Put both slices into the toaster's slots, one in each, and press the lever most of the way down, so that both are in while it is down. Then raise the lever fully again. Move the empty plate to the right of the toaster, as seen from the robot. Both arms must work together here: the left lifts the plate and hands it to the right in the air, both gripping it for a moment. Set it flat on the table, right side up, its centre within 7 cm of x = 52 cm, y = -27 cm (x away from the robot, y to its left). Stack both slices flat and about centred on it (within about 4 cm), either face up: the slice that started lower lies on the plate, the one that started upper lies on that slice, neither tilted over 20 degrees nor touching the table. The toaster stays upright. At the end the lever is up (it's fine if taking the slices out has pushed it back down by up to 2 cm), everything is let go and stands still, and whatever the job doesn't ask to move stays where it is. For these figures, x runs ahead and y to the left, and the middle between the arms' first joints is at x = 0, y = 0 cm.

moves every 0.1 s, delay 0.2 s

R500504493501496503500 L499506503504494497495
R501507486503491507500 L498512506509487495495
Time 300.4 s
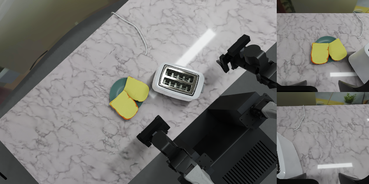C587 R590775308448567552572502569073 L508776230447567552570501571074

R501513479504487509500 L497518508513482492494
R501518476504485510500 L497525507514479490500
R499519479504484510500 L497526507514478489493
R498518480504483510500 L496524508515477490500
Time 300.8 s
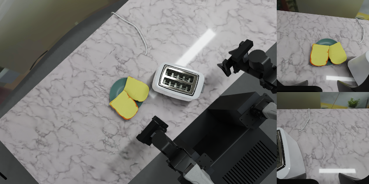C587 R591776303438560550566505575073 L507779231443565551560491579063

R497516479505483511500 L496523510516476491493
R496516478506482511500 L496523510517476491500
R496516476506482512495 L497524510517476491493
R496516476506482511495 L496524509517476491500
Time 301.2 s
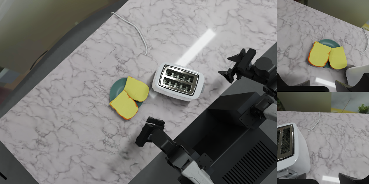C587 R592781296425550543554508584073 L506785234438563547541475588054

R497516476506483511500 L496524509518477490493
R497516476506483511500 L495525509517477490500
R498517476506483511500 L495526509517477490493
R498517475506483511500 L496529509517477490500
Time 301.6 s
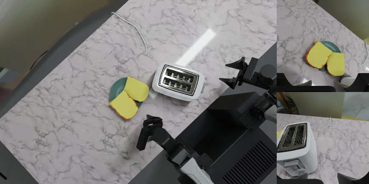C587 R592785289414537534540508591068 L505790236432560543519457589046

R498517475506483510500 L497530507516478490494
R498515477506484509500 L497528505514480491500
R498513481505486508500 L497524505512482492500
R498510487503490505500 L498518503508487495500
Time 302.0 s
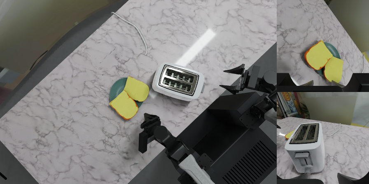C587 R593789283406525524526506596068 L504796239429559538497443582040

R499510489502492504500 L499517502506490495496
R500510489502493503500 L500519500505491495500
R501513489501493503500 L501522500504491495500
R502515489501493502500 L502525499504491494500
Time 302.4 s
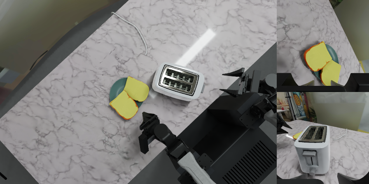C587 R592789280403518517518503598068 L502796241426557536487435575033

R501516489500493502500 L503525499503492494500
R501515490500494502500 L502523498503492495500
R501513492500496501500 L503520498501495496500
R501511495 L503518497500497496500
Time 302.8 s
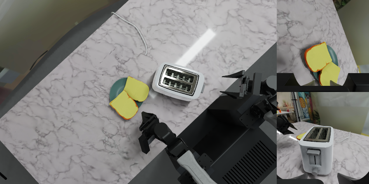C587 R592790277402514512512501599068 L502799241425557534480432570035

R501510497 L503517497499498497500
R501512498497499499500 L504517497498498497500
R501513497497499498500 L504518496497499497500
R501513498497499498500 L505519496497499497500
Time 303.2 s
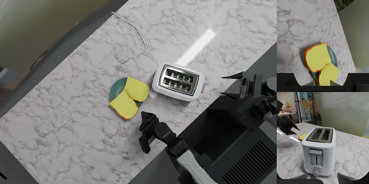C587 R592790277401512511511499599068 L502799242425556534478430568035

R501512498497499498500 L504517496497499497500
R501508499 L503510497498500498500
R501504499 L501502499
R500502500
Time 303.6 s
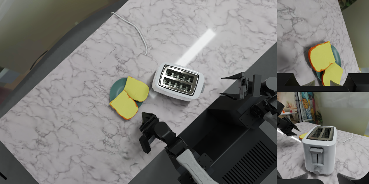C587 R592792276401513510510501599068 L503804241426559532476432569035

hold
hold
hold
hold
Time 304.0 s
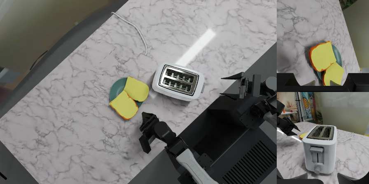C587 R593793276401514510510501600068 L503804241426559532476432569035

hold
L497505499505494502500
L493510497510488504500
L490514495514483506500
L486513497517480508500
L482508500520479510500
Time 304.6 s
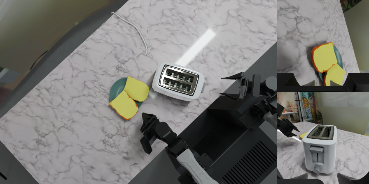C587 R593793276401514510510501600068 L503808239423557529472429565035

L480505501522478511500
L479501500524477512500
L479499500524477513500
L479498500525477513500
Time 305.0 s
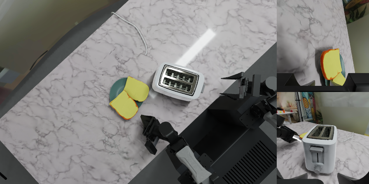C587 R593793276401514510510501600068 L500816237415548520466420549035

L480497499525477513500
L479496499524478513500
L479496498524479512500
L477493502519484510500
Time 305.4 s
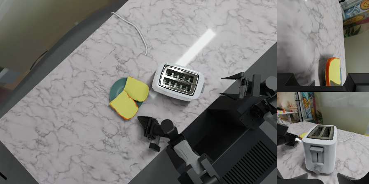C587 R593793276401514510510501600068 L496822236408538509466410528035

L476490506515489508500
L477493508509493505500
L480495509506496503500
L482496506504497502500
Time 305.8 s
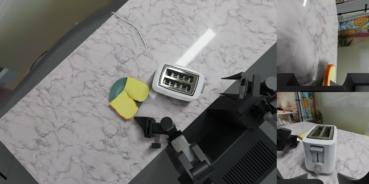C587 R593793276401514510510501600068 L491822237404530503471405512034

L484497506503498502500
L485498507
L486499508
L486499509
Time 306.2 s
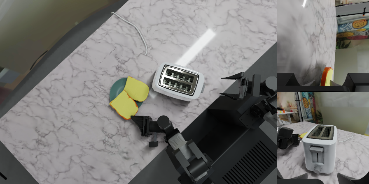C587 R593793276401514510510501600068 L487821238404528501472404509034

L489499508
L491499507
L494499506
L494499505
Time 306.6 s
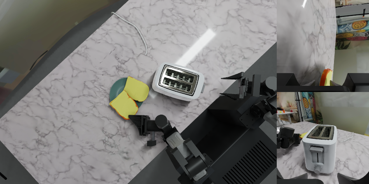C587 R593793276401514510510501600068 L485821238404528500472404508034

L494499505
L494499505
L495499505
L498500503
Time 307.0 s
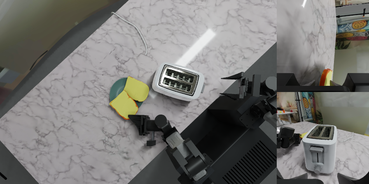C587 R593793276401514510510501600068 L484821239404528501472404507034

hold
hold
hold
L500500500500500503487
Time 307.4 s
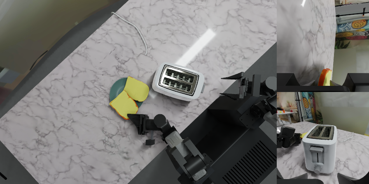C587 R593793276401514510510501600068 L484821240404527501473404507034

L500500500500500507487
L500499499500500510481
L501497498500499511491
L502496497499499508483
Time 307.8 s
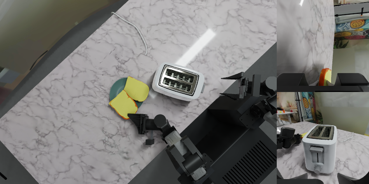C587 R593793276401514510510501600068 L483822240403523502478403506017

L504503496496500503488
L504505495495499501490
L504506495496499500490
L504507495496499499491
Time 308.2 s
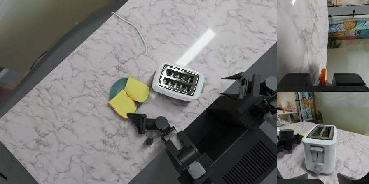C587 R593793276401514510510501600068 L482819241401515502486401504009

L504494495496499498491
L504481496496499498491
L505465500493502498491
L506452506492504499491
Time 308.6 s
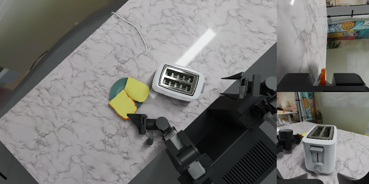C587 R593793276401514510510501599068 L483818240401515501485401506009

L509443512489507501491
L512443516486510500491
L515444520481512500491
L515442522479514500491
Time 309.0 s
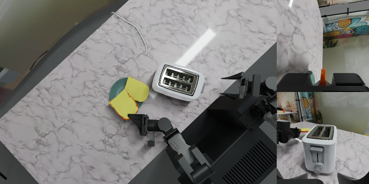C587 R593793276401514510510501599068 L485802241401514504487402515009

L518441523477516500491
L521442522475516499491
L524446521473516499491
L527448520472516499491
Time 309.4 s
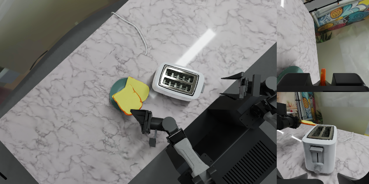C587 R593793276401514510510501599068 L489782248402513514492406534009

L530454517471516498491
L532457514471516498491
L536464512471515497491
L539468510472514497491
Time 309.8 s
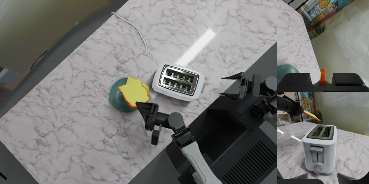C587 R593793276401514510510501599068 L496765256405518525500418557009

L542476509472513496491
L542483508471512496491
L540494507470510496491
L540502505469509497491
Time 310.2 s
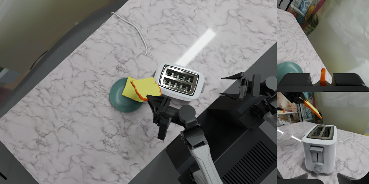C587 R593793276401514510510501599068 L509752263410526535509433574009

L540505502469509497491
L539502500470509498491
L525500495479505499491
L522499493481504499491
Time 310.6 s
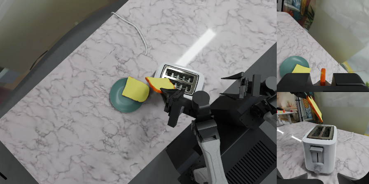C587 R593793276401514510510501599068 L522752270415538537518456588009

L520500492482504499491
L521496497484505500491
L517496496489504500491
L514497494490503500491
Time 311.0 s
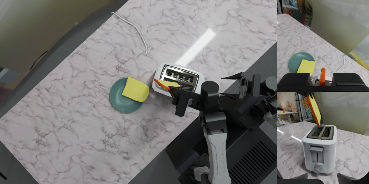C587 R593793276401514510510501599068 L529752272418545535524472593009

L510496493491502500491
L510494496493502500491
L511494497494503500491
L510494497495502500491
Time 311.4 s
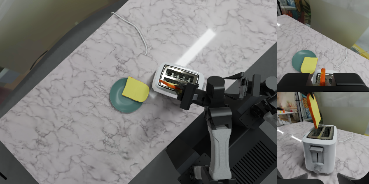C587 R593793276401514510510501599068 L534752272420549533528481594009

L509494497495502500491
L509494498495502500491
L508494497496502500491
L505495496
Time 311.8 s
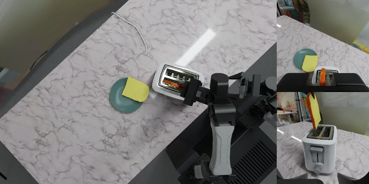C587 R593793276401514510510501599068 L537752273421551533531487594009

L502495495
L501494496
L501493497
L501493498
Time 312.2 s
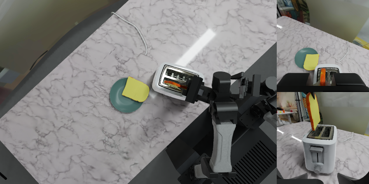C587 R593793276401514510510501599068 L538753272421553532532491594009

L501493499
L500495499
L500497499
hold
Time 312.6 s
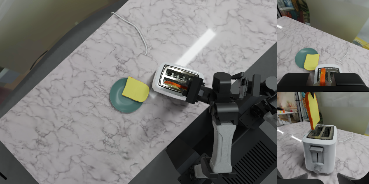C587 R593793276401514510510501599068 L538751272421552533532490594009

hold
L504504501503498497491
L509509501505498494491
L507518503504498493491
L505527503501499493491
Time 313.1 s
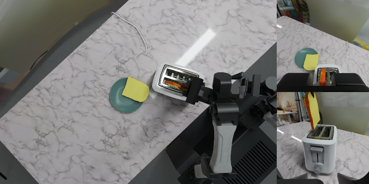C587 R593793276401514510510501599068 L539751272421553533531488594009

L502527506502500493491
L500524507504501493491
L500513505505501494491
L498509505506501494491
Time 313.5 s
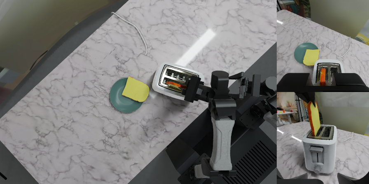C587 R593793276401514510510501599068 L540763273424558529530491595009

L497506506506501494491
L497509505505501494491
L498506504504501495491
L499506503503501495491
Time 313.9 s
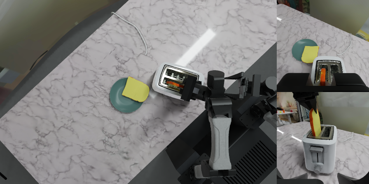C587 R593793276401514510510501599068 L539767274426560530529489595009

L499504503503501496491
L498506503503501496491
L498508502502501496491
L498508502502501496491
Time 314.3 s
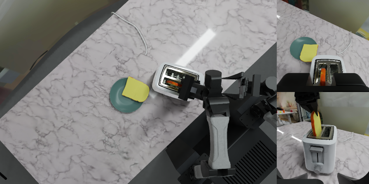C587 R593793276401514510510501599068 L539769275428562530529488595009

L498507502502501496491
L498504502503501496491
L499502502503501497491
L499500501502501498491
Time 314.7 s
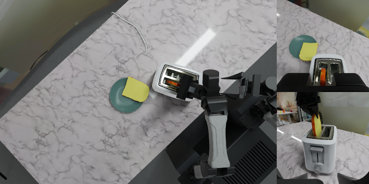C587 R593793276401514510510501599068 L539772275429564530529488595009

L499499501502501498491
L499499500502501498491
L499499500502501498491
hold
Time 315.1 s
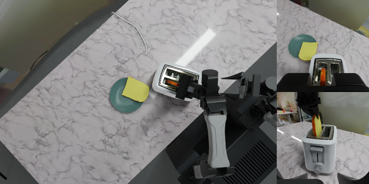C587 R593793276401514510510501599068 L539773276430564530529487595009

L500498499
L500497499
L500498500
L500499500
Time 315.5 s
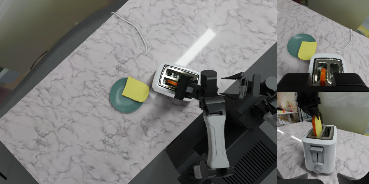C587 R593793276401514510510501599068 L539772276431565532529485594009

hold
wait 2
L499501497500500500514
L498501494500500500506
L497500492500500500521
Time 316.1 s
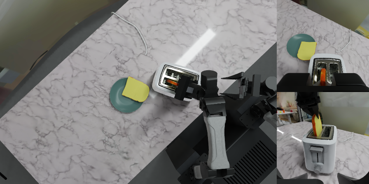C587 R593793276401514510510501599068 L539772276431565532530485594009

L497498492500500500508
L502484493501500500510
L507472494
L503466494499504502500
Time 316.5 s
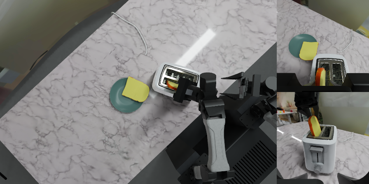C587 R593793276401514510510501599068 L538772273431564532529485594030

L496467494497507505500
L487483493492512508500
L481492491488516510500
L472492492489519512500
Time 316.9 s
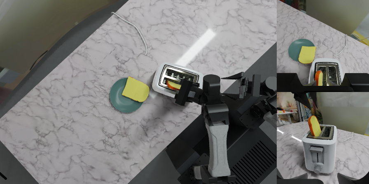C587 R593793276401514510510501599068 L537761272430561537535484592030

L468492495491522513500
L467495499492525514500
L467499503492526514500
L467505506492527515500
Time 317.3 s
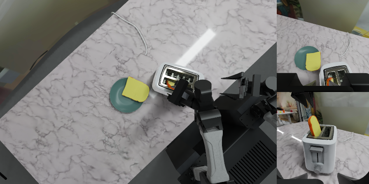C587 R593793276401514510510501599068 L527760267431559542551499586030

L468508507493528515500
L471513506493528516500
L472514505493528516500
L476514506493527518500
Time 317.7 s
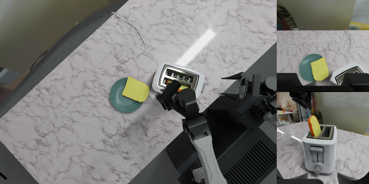C587 R593793276401514510510501599068 L515765264435556551568513572030

L478515506494526518500
L481517505493525519505
L483518503493524520505
L485517502492523521500
